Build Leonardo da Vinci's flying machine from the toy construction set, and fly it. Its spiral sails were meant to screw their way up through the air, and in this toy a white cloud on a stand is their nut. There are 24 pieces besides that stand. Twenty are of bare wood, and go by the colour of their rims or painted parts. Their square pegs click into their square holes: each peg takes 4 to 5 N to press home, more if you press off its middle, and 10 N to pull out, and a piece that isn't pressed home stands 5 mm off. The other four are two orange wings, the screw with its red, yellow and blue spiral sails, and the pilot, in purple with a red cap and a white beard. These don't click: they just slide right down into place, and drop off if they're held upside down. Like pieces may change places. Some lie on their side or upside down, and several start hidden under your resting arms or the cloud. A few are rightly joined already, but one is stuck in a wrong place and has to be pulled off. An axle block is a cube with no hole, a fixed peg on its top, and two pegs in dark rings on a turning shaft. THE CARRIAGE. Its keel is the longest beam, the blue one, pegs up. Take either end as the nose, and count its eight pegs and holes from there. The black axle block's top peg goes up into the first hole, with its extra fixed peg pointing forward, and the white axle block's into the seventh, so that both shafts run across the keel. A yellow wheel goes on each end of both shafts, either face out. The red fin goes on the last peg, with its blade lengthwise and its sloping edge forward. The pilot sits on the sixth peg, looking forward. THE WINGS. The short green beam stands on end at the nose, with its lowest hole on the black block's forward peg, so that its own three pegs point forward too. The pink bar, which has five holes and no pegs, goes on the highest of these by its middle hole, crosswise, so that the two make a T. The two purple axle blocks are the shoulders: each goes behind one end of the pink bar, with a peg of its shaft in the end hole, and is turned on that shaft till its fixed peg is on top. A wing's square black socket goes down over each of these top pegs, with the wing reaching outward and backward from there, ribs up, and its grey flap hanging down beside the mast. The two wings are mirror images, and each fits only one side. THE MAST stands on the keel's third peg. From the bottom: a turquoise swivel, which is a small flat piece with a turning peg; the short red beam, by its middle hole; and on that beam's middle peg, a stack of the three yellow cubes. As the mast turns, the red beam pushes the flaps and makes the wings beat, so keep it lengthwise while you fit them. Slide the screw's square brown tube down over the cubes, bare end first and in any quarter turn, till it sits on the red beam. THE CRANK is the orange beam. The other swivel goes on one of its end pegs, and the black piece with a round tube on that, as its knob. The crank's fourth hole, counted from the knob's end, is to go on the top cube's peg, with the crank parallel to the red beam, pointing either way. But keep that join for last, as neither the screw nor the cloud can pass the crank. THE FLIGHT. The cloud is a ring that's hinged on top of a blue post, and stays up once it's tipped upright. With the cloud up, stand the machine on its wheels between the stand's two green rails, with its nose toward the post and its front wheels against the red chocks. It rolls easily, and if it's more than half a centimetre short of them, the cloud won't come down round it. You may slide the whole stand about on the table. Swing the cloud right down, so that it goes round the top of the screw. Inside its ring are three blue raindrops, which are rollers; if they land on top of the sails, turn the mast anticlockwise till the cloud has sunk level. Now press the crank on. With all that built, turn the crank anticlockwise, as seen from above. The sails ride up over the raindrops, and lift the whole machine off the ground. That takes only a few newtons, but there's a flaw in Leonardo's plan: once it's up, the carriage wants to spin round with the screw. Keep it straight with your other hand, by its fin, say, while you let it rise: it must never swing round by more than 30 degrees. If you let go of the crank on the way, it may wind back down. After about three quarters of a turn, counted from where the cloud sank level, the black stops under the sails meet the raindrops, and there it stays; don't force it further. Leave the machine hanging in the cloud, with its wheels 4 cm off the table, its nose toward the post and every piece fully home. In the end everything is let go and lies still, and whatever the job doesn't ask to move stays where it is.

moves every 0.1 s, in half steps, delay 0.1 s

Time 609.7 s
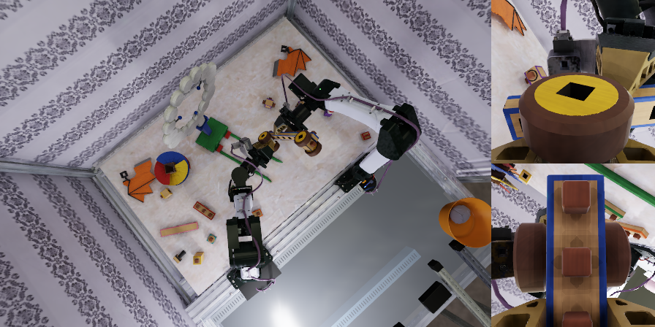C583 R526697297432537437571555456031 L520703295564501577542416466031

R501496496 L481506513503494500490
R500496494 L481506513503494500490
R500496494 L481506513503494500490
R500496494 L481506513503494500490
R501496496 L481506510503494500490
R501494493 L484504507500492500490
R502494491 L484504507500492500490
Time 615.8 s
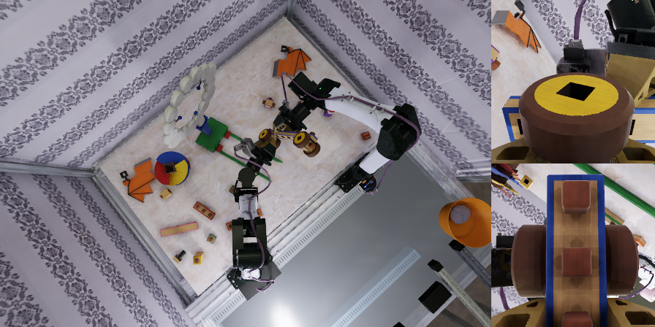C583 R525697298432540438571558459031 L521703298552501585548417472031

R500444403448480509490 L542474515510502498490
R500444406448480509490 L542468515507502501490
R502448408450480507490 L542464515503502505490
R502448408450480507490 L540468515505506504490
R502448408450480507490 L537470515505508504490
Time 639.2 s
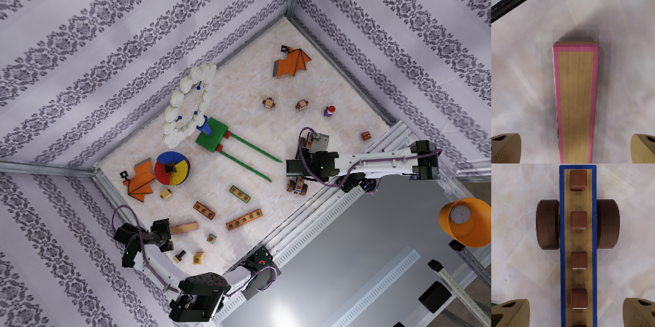C583 R559713283511591539596500473055 L418726205501600499478501598066

R505494497
R505494497
R505494497 L506516502
R503494497 L512530505
R501496498 L517538504497500500500
L522546502
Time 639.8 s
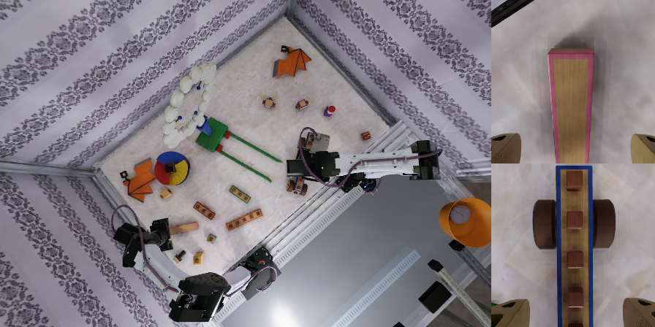C583 R560713283512591539596499473055 L418727205499600500478500598066

L516540500
L512538502
L513534500
L514528499
L515526497
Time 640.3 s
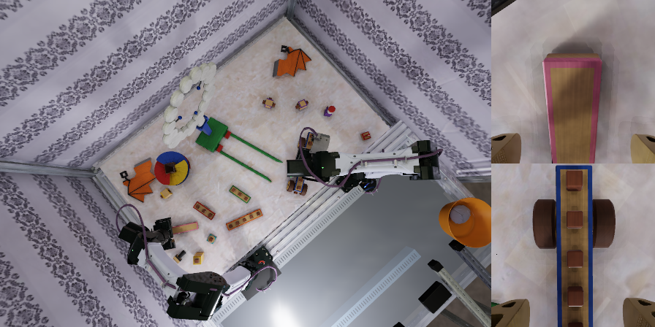C583 R560713283512591539596499473055 L418732205499600500478500598066

L515528497
L518532497
L518528497
L518522497
L517516499
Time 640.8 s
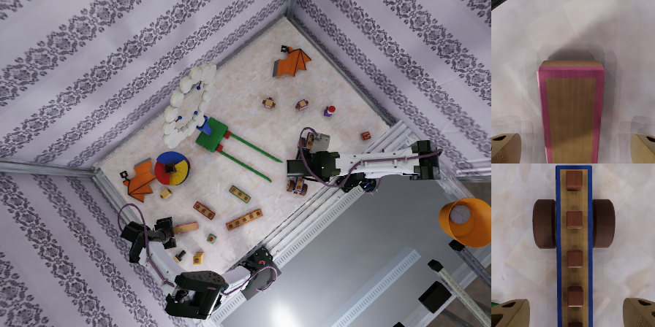C583 R560713283512591539596499473055 L417735205499600500478500598066

L518514497
L519514495
L519514495
L519514495
L521514497497500495500
L519514495497500495500
L521514497497500495500
L521514497497500495500
L521514497497500495500
L521514497497500495500
L521514497497500495500
L518510497
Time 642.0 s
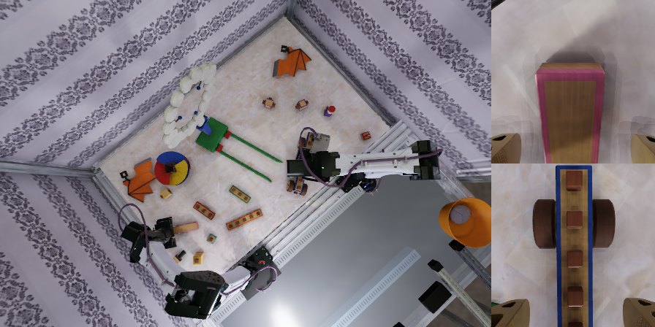C583 R560713283512591539596499473055 L418736205499600500478500598066

L514508499
L514508499
L514508499
L514508499
L514506499
L514506499
L510504501
L507502501
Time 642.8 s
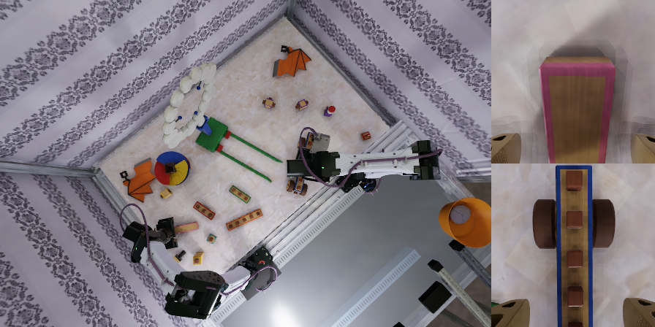C583 R560713283512591539596499473055 L419737204500600500478500598066

L507502501
L507502501
L507502501
L507502501
L507502501
L507502501
L506502500
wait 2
